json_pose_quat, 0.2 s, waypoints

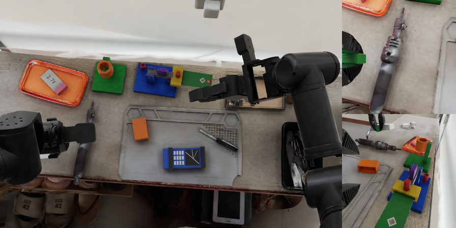R 475 -11 143, -6 79 -61, 22 -58 -78, 47. L 354 362 86, 15 2 -99, -98 -11 -15, 16. Camera 155 48 1155, 26 1 -97, 4 -100 0
{"right": {"position": [0.475, -0.011, 0.143], "rotation": [0.443, -0.889, -0.115, -0.024], "gripper": 0.047}, "left": {"position": [0.354, 0.362, 0.086], "rotation": [0.056, -0.743, 0.665, -0.050], "gripper": 0.016}}

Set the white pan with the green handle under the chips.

{"right": {"position": [0.471, -0.004, 0.146], "rotation": [0.458, -0.887, -0.067, -0.004], "gripper": 0.046}, "left": {"position": [0.360, 0.343, 0.099], "rotation": [0.058, -0.737, 0.667, -0.098], "gripper": 0.000}}
